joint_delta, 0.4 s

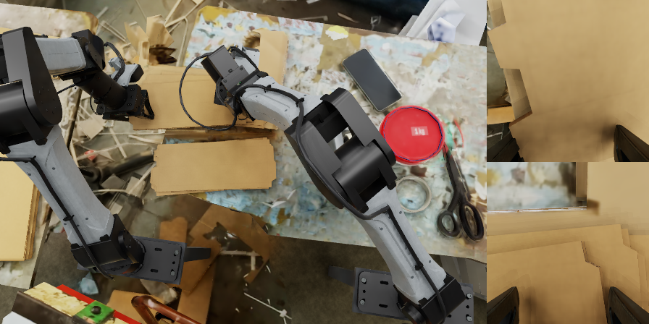R joints 47 148 103 -18 11 45, 413 123 63, 45 20 -87, 3 -98 -20, 60. L joints 21 130 73 -41 12 18, 326 358 55, -7 -26 -96, 9 -96 25, 61. Camera 51 -1 868, 22 10 -97, 14 -99 -7

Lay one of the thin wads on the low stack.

R507481484545449482499 L489471482527533478499
